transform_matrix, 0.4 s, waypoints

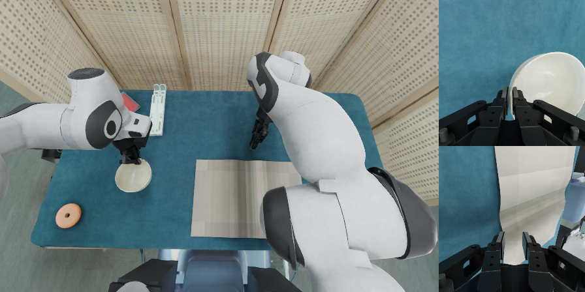R 570 -132 94, -65 25 -71, -74 -2 67, 25. L 461 286 140, -28 0 -96, -96 -5 28, 6. Camera 285 -9 759, 37 2 -93, 7 -100 1
right matrix: -0.159 -0.740 -0.654 0.570 -0.967 -0.018 0.255 -0.132 -0.200 0.672 -0.713 0.094; gripper: 0.025
left matrix: 0.053 -0.958 -0.280 0.461 -0.999 -0.054 -0.003 0.286 -0.012 0.280 -0.960 0.140; gripper: 0.006

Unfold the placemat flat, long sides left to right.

right matrix: -0.112 -0.772 -0.625 0.556 -0.973 -0.043 0.227 -0.190 -0.202 0.634 -0.747 0.112
left matrix: 0.063 -0.960 -0.274 0.452 -0.998 -0.059 -0.021 0.224 0.004 0.275 -0.962 0.137; gripper: 0.000
